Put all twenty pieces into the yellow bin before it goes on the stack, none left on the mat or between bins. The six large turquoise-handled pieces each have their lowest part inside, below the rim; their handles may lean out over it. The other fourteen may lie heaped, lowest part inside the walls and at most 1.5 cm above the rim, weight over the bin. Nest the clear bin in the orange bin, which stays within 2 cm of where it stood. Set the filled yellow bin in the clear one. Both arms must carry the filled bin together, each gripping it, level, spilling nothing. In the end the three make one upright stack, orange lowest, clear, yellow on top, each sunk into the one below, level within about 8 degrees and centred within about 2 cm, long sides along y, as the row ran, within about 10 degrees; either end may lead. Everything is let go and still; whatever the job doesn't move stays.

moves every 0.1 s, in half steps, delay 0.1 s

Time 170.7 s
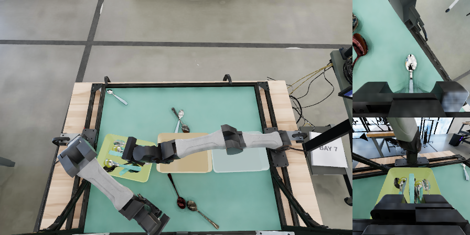C565 R440743310417553520522499597012 L458755253516598488441500419021

R514464488499500501525 L501504501500500500479
R529442475 L500504500500500500492
R540434466 L501502499500500500492
R545446458494500497500 L501502499500500500492
R552476456490504490500
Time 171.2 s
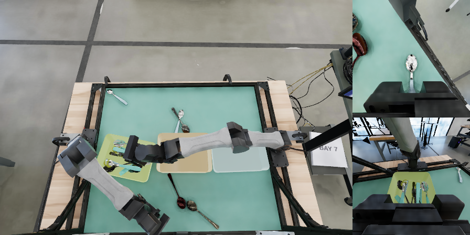C565 R443731307416551519522499598037 L458755254516598489441500419009

R558506459488506483500 L499474504
R560524460485510481500 L495446509
R561528459484510482500 L493424516
R562522454483512484500 L499402516494500492492
R564518453483514484500 L508390515488500486492
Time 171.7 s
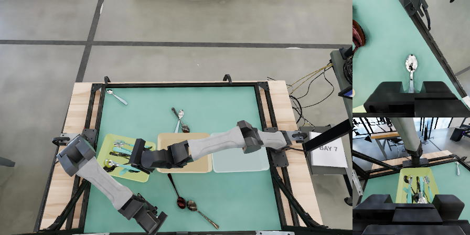C565 R456725298422560517525504597037 L454751258511599494441501419009

R562518451484514485500 L504392525490500488492
R561524453484516485500 L505424521493502490492
R562530454485516483500 L508456515493500493492
R562536457485518483500 L509478511496500496492
R562536457485520483500 L507482510
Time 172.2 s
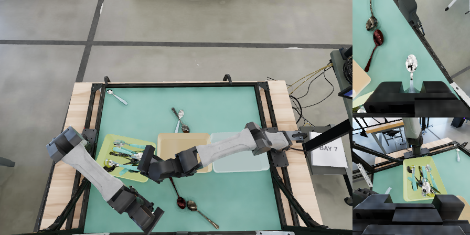C565 R468724288429568517532509594037 L453740260514599491441501419009

R564534458487520485500 L509478505496502496492
R562532457488522486500 L509478505496502496492
R562532457491522486500 L507478504496500496492
R562532457493522487500 L504482501
R562532457494522489500 L501490499
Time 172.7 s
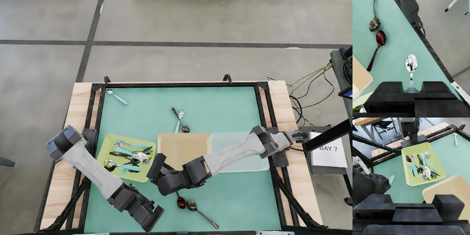C565 R481726278437575520542511590037 L454738261516598489441501419009

R561532459495522490500
R561530459497522492500
R561530461498522493500
R561532461500522494500
R561532461501522496500
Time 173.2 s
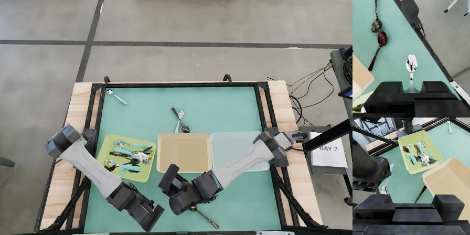C565 R493728269443578526551509586037 L454737261516598489441501419009

R560532463501522499500
R560532463503520500500
R558532464503520500500
R558534464504518501500
R557538466503518503500
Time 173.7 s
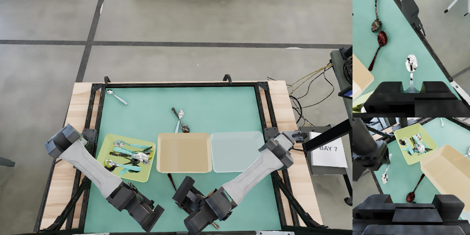C565 R506729259446578532557507582037 L454737261516598489441501419009

R557542466503516503500
R558544467506516503500
R557544466504514504500
R538542480503512503500
R535550486503510500500
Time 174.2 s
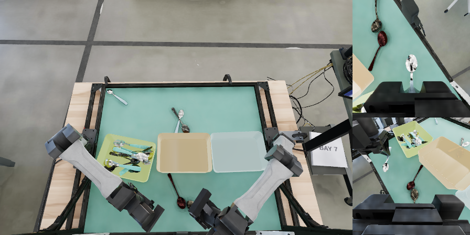C565 R517732250444575535561508579037 L454737261516598489441501419009

R534552490506510497500
R534552493506510497500
R527550492506506497500
R525556494507504496500
R523558499508504494500
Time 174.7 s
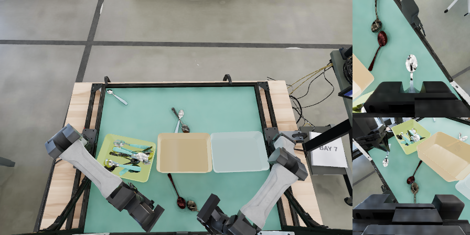C565 R521733247444575536563510577037 L454737261516598489441501419009

R523560499508504494500
R523562499508504494500
R523564499508504491500
R521564501508504491500
R521566501510504493500
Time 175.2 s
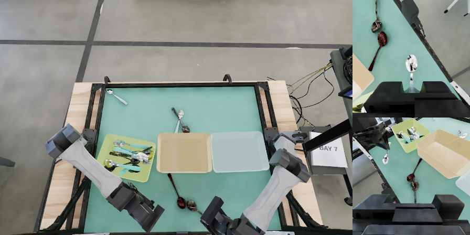C565 R523734245443574536563511577037 L454737261516598489441501419009

R520566502511502491500
R519566507511502491500
R514566511512502490500
R512566514512502490500
R512564511511502491500
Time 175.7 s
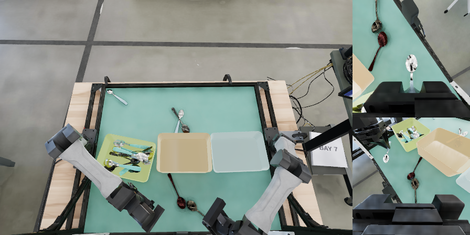C565 R525735244443574535563512576037 L454737261517598489441501419009

R512564511512502490500
R510558510511502491500
R507540507505502494500
R504516501
R498498496
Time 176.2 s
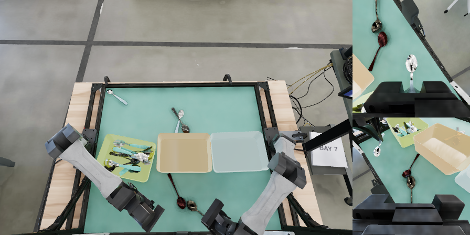C565 R526743246447574541565505576037 L454737261517598489441501419009

R497496494
R498496496
R498496496
R500496497
R500496497
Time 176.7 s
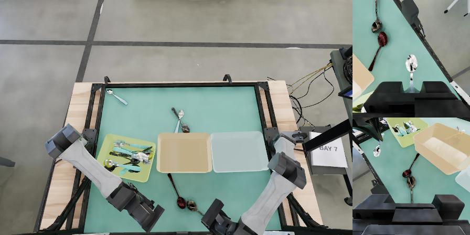C565 R526743246447575540565505576037 L454737261516598489441501419009

R500496497
R500496497
R500496497
R500496497
R500496497
R500496497
R499496499
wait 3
R499496499
R503514494507500507500 L489490520
R505530489514500511500 L480478539
R504548490522502515500 L471470557500496500492
R499566499526502513500 L464460570499492499492
R492560514523504511500 L464458570497488497492
R484542520516504507500 L461464571499486499492
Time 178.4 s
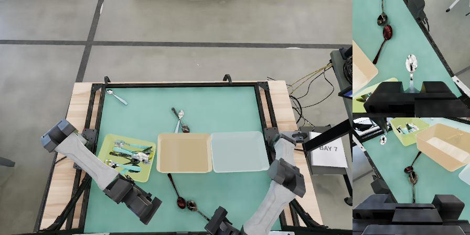C565 R528751242443568545564503577037 L450733269517598490444501417009

R482522519511502505500 L458472571500482500492
R485516516510502504500 L458476571500480500492
R488516513509500503500 L458476571500476500492
R490516513507500501500 L458476571500476500492
R490516513507500501500 L457480572500474500492
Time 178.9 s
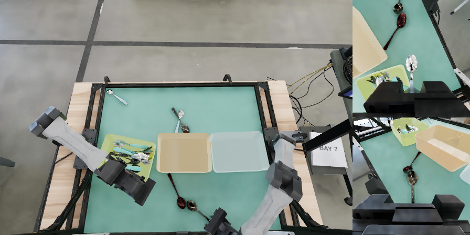C565 R527752243441567546564503577037 L444727282517598492454500411009

R493516516508502500500 L457486572501474499492
R495516517508502500500 L457502572501474499492
R495514514508502500500 L455514571501476499492
R495508511 L459536563503476500492
R495502509 L469552553501478499492
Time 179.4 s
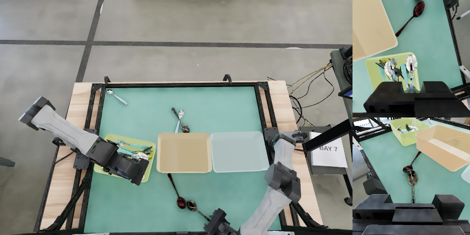C565 R527754244441565548564501577037 L437726293517598493466500406009

R494496503 L477560539501480499492
R497496500 L478556532503484500492
L481548523503488500492
L485530519503490500492
L486528517503492500492
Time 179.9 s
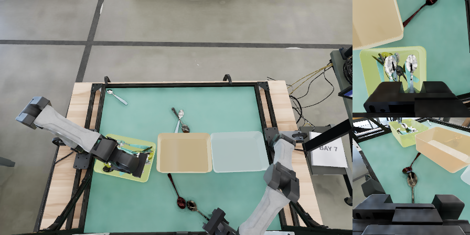C565 R526754244441564549564501576037 L434737298518598495474499403009

L488528516503492500492
L486530517503494500492
L484530517504494501492
L486530517504494501492
L485530516504494501492
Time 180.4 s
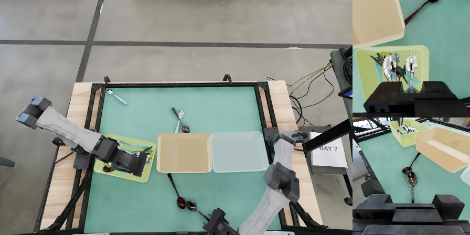C565 R526754244441564549564500576037 L435740298519598494475499403009

L484532517504494501492
L484528517506494503492
L484522517504494504492
L488516516506494503492
L488514516504494501492
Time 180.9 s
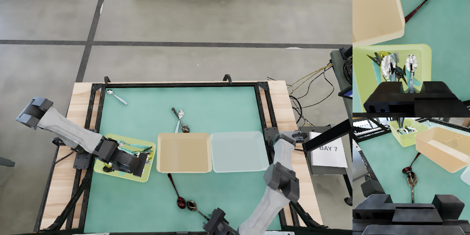C565 R526754244441564549565501576037 L434742299519598494476499403009

L486514515504494501492
L486514515504496501492
L489510512
L496504507
hold
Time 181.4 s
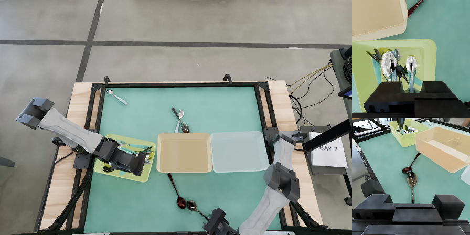C565 R526754244441564549565501576037 L433744300518598496477500403009

hold
hold
hold
hold
hold
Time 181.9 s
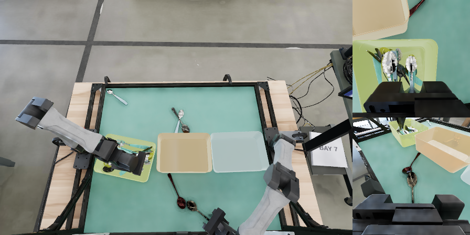C565 R526754244441564549565501576037 L433744301518598497478501402009

hold
hold
R500502500500500500464 L501498499500500500536
R500504500500500500464 L501498499500500500536
R500504500500500500479 L498484517500500500530
R500504500500500500495 L494472536500500500509
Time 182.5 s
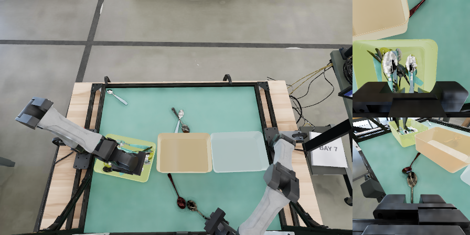C565 R526754245441564549565500576005 L432744301519598497478501402042

R500504500500500500495 L490462551
R500504500500500500495 L493460554500508500500
R497476506 L493464554501514501500
R493446510 L497464552500518503500
R482424516 L502464551500522500500
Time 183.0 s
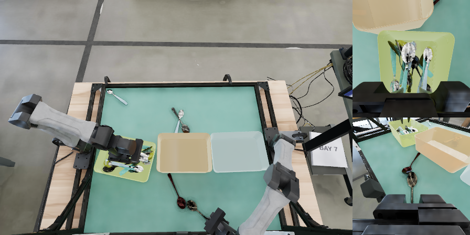C565 R527753245442564550565498576005 L428738315515599500482503402045

R468406517494500503495 L506462552499524499500
R457396525493500504495 L506464555498526496500
R453384530492498506495 L506468558498526496500
R465398519490498507495 L505474559500528497500
R479418508492496506495 L506476561499530499500
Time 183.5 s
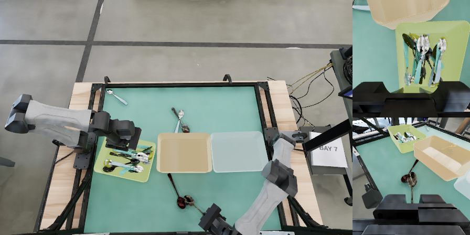C565 R521744250444565551566497575005 L425734328513599501477504403045

R492440500495496506495 L506480561499530499500
R497452500496496504495 L508484562498532496500
R497452500495498506495 L505490562497532497500
R496452499495498506495 L503492564499532499500
R496456499495498506495 L505496565499532499500
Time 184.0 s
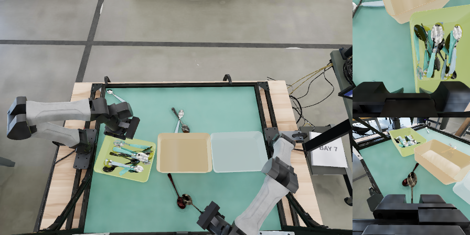C565 R520741250443565550565498576005 L422733342513599500468504405045

R496466499495498506495 L505500565497532497500
R497482500 L506502566497532497500
L511502568497532494500
R500510503 L513502570498532493500
R500512503 L515502572500532492500
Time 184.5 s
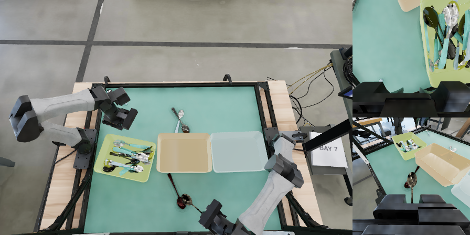C565 R520735250441565548564502577005 L419735355511599497459502409045

R502512504 L514504573501532490500
R502512504 L514504573500530489500
R502510504 L511504573501528490500
R500506503 L512504575501528490500
R499506501 L512504575501526490500
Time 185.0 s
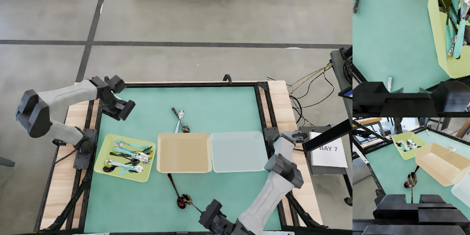C565 R520735250441565548564501577005 L417737367513599496451503413045

R499506501 L512506577501526490500
R499506501 L512508577502524489500
R499504501 L511508579502524489500
R500504503 L514504555503520491500
R500504503 L516504550503518491500
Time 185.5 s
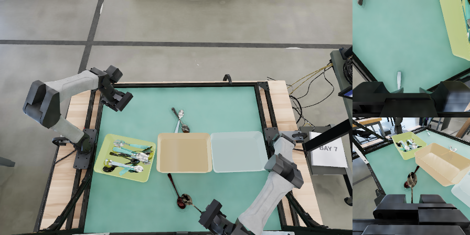C565 R520736250441565548564501577005 L414740382516599496444506417045

R499504501 L516504548501514493500
R500504500 L512506555501510493500
L514504541501510493500
L514504535500510494500
L515504531500508494500
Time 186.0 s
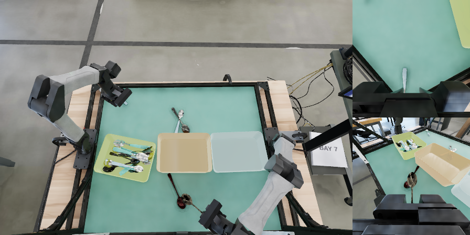C565 R520736250441565548564501577005 L414742388517598496441507419045

L514506532500506494500
L512506531500506494500
L514506532500506494500
L514506532500506494500
L515506531500506494500
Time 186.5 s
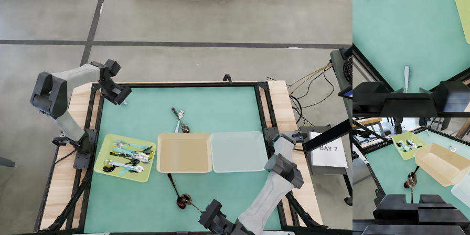C565 R520736250441565548564501577005 L413743391518598495441507420045

L515502525501506496500
L516500521501506496500
L516500518501506496500
L516500518501506496500
L515500517500506494500
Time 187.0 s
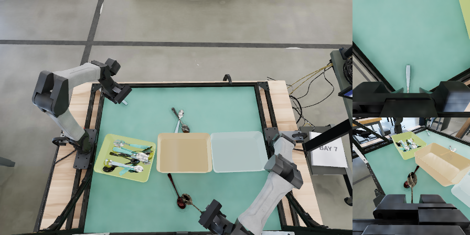C565 R520736250441565548564501577005 L413744392518598495441507420045

L516500515500504494500
L512500511
L509500505
L506500503
hold
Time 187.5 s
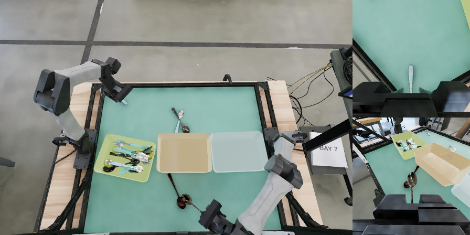C565 R520736250441565548564501577005 L415744394520598495439508421045

hold
hold
hold
R483476515 L495514506499502501492
R468454528497500503496 L490526513497502503492
R464446532496500504496 L488530513
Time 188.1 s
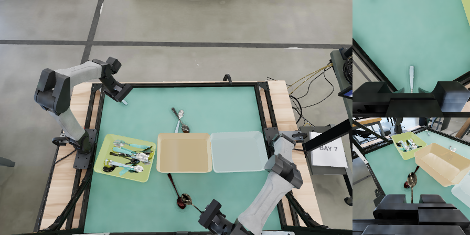C565 R518735252442565549564500576005 L415745395520598494439508421035

R462442538494498503496 L489536512493502504500
R459434532492496503496 L490542510492504506500
R456430535490494502496 L493540507493504504500
R453430538487492499496 L496532502496502504500
R453436538486490498496 L497518500
